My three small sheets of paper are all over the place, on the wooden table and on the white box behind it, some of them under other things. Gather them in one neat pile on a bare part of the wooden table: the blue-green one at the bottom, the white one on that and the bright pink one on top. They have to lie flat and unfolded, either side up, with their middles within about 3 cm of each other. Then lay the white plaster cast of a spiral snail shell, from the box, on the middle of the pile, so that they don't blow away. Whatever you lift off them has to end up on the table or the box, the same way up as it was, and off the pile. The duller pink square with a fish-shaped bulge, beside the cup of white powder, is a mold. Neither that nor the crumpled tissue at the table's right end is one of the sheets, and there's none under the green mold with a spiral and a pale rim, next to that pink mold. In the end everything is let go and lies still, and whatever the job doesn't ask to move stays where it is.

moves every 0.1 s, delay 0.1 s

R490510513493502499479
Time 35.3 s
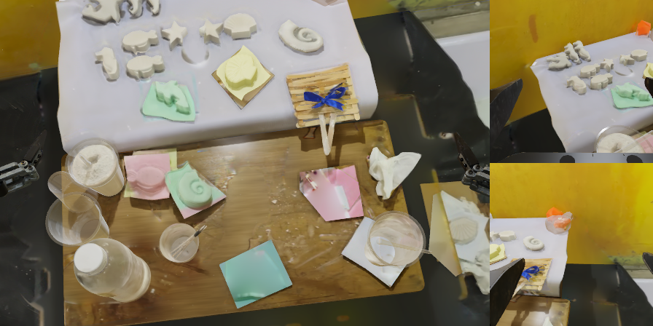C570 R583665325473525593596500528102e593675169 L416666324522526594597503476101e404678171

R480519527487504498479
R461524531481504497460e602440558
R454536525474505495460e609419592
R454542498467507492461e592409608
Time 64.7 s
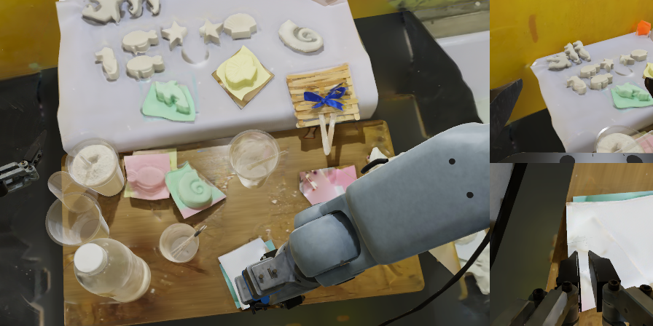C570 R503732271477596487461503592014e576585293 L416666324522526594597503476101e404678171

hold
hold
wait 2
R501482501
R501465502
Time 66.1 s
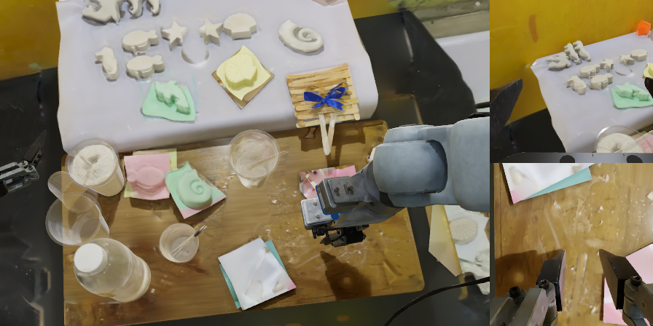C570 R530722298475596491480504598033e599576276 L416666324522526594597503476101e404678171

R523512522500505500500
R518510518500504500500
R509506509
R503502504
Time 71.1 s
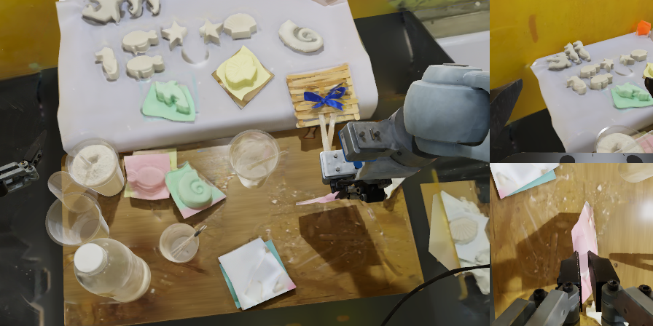C570 R531702307475596493483503599009e604569266 L416666324522526594597503476101e404678171

R446495474499489500492e476499523
R447500474499490500492e474503526
R447502474499490501492
R447503473500489501492
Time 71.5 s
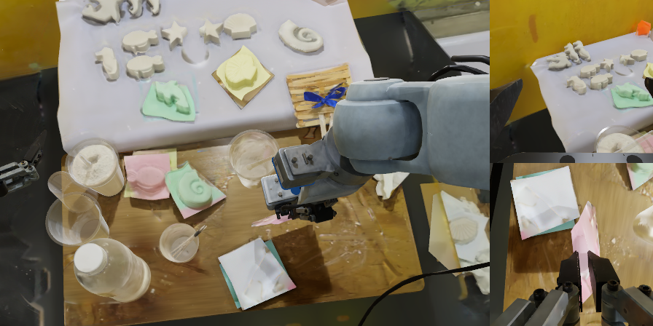C570 R510700297476596489470503595009e594568274 L416666324522526594597503476101e404678171

R462517470500492501492
R477529465499495500492
R499537458e484514518
R510537456e491514513
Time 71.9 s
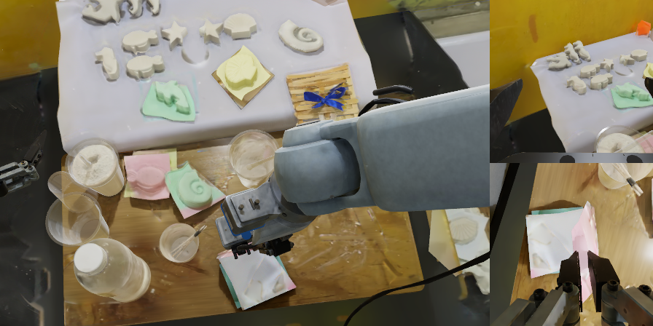C570 R497708286476596488461502592009e583572284 L416666324522526594597503476101e404678171

R516540461
R512541466
R507535478
R504529486
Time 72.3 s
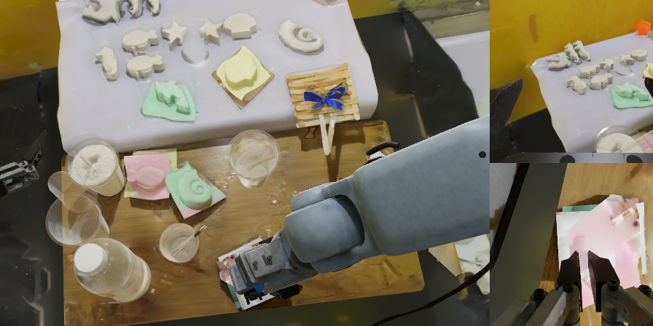C570 R502723273477596487461503592009e580580289 L416666324522526594597503476101e404678171

R502521495e489513510
R501517498e489508507
R501509500
R501504499
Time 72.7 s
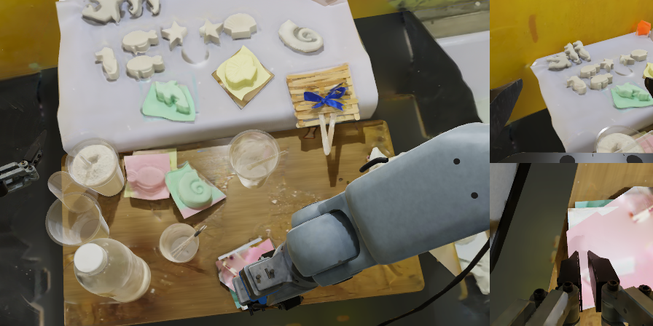C570 R503730271477596486460504592009e577585293 L416666324522526594597503476101e404678171

hold
hold
hold
R499501500500501501514
R500501500500501500513
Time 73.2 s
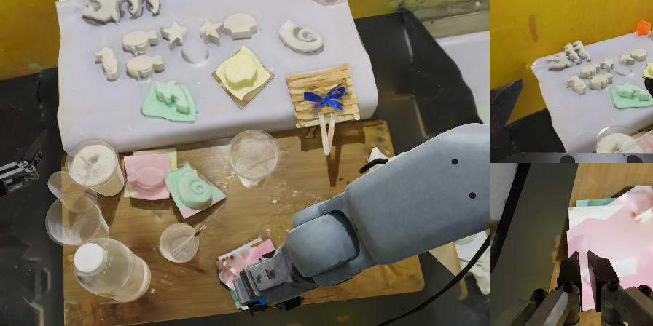C570 R503731271477596486460504592009e577586293 L416666324522526594597503476101e404678171

R500501499500500500510
hold
hold
hold
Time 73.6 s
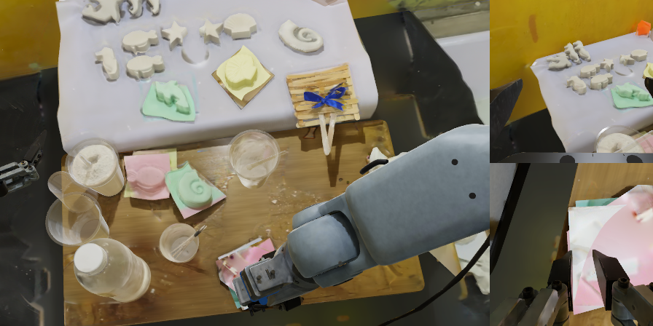C570 R503731271477596486461504592020e577585293 L416666324522526594597503476101e404678171

hold
R500482500
R500465500
R501447506
R503439509
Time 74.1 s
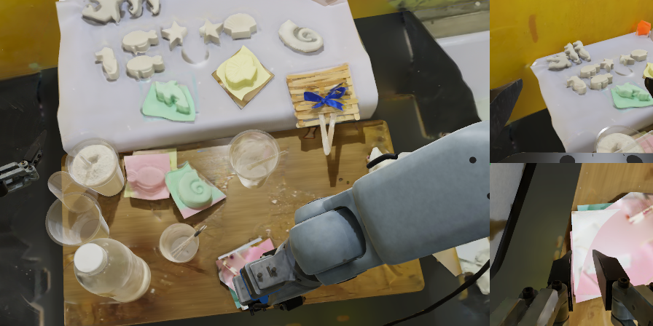C570 R503722270477596485461505592020e580579288 L416666324522526594597503476101e404678171

R511446528502505501513
R520458544502511501513
R527476556502515501522
R529487561502515501515e522495479
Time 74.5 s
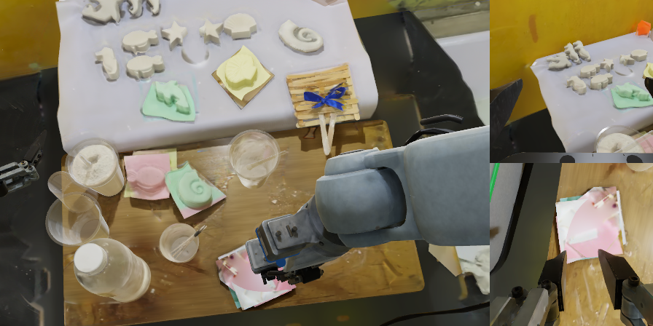C570 R509703281475596488469504595033e591565274 L416666324522526594597503476101e404678171

R532493562501515501522
R532492564501515501515
R530493565501515501522
R529494565502515501515
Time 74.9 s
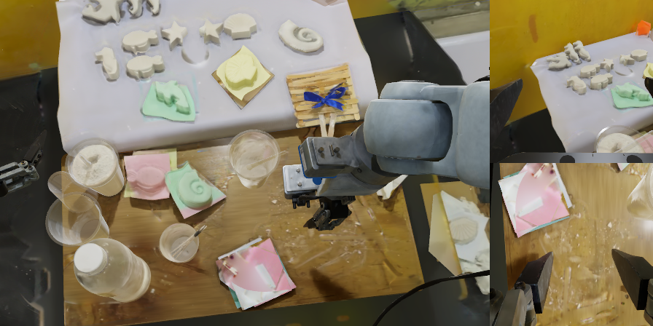C570 R519701301472596493486504599055e598565269 L416666324522526594597503476101e404678171

R522497566501515502515e507516508
R517500567500515502508e501519515
R508502570501515501505
R503504570501514501500
